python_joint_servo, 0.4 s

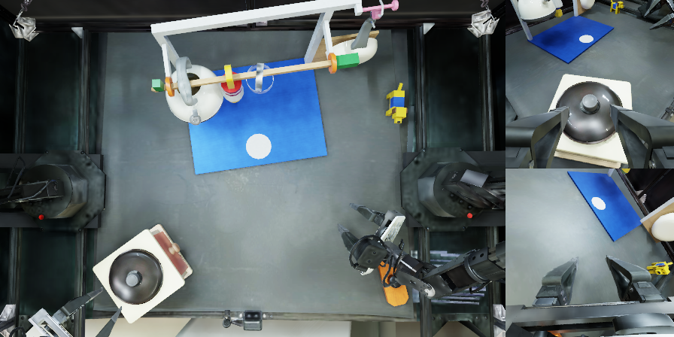R joints 55 -4 58 -62 64 116, -63 -223 75, 52 60 -60, 85 -40 34, 53. L joints -81 6 20 45 103 -134, -221 285 185, 61 -60 -52, -70 -71 -1, 46. Camera 3 -10 870, 6 1 -100, 0 -100 -1
right.servo_j([0.964, -0.062, 1.012, -1.081, 1.121, 2.024])
right.gripper.move(0.053)
left.servo_j([-1.412, 0.113, 0.349, 0.779, 1.798, -2.335])
left.gripper.move(0.046)

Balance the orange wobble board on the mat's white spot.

right.servo_j([1.108, -0.110, 0.952, -0.927, 1.035, 1.877])
left.gripper.move(0.047)
